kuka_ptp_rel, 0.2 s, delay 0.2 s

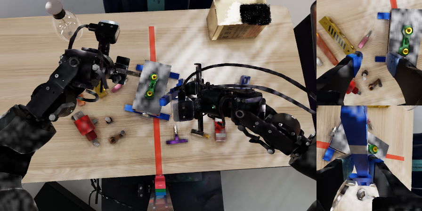R joints 43 54 -67 101 11 32 -9, 305 -50 191, 35 67 -66, 86 5 51, 18. L joints -59 -33 60 86 -58 28 76, 385 99 207, 38 -11 -92, -27 -96 1, 34. Camera 154 1 750, 22 -2 -98, -5 -100 1

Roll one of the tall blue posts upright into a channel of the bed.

R: PTP_REL {A1 -3.42, A2 -4.33, A3 -0.15, A4 -0.44, A5 3.40, A6 -4.19, A7 -0.81}
R: GRIP(0.0)
L: PTP_REL {A1 -0.32, A2 -0.05, A3 0.25, A4 -0.28, A5 -0.53, A6 -0.02, A7 -0.06}
L: GRIP(33.9)
